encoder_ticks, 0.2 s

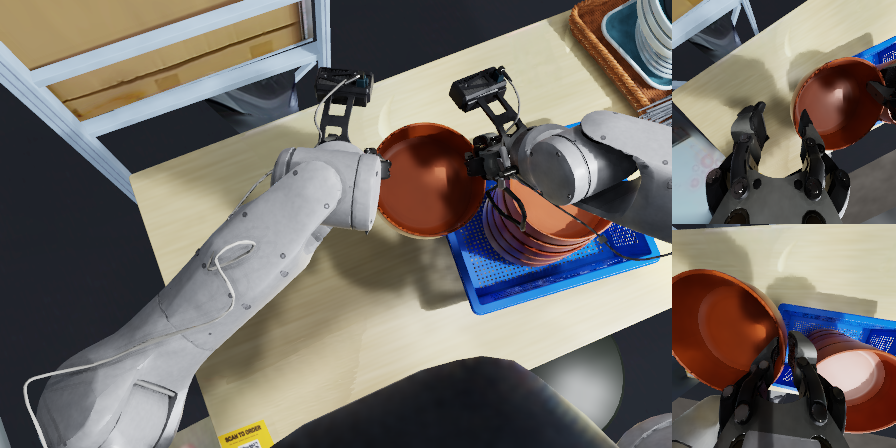R joints -153 12 146 -117 13 32 40, 425 -309 231, 44 14 -89, 7 -99 -12, 11. L joints 17 -91 -24 -78 36 39 -75, 470 -139 280, 38 -32 -87, -50 -86 10, 42. Camera 202 1 1062, 24 -10 -97, -37 -93 0
302,2184,3710,715,2199,2412,2498,11,2242,1008,1780,1155,2453,2494,1200,42

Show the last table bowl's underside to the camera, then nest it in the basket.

301,2171,3715,714,2234,2395,2502,0,2220,1074,1787,1117,2402,2482,1208,43
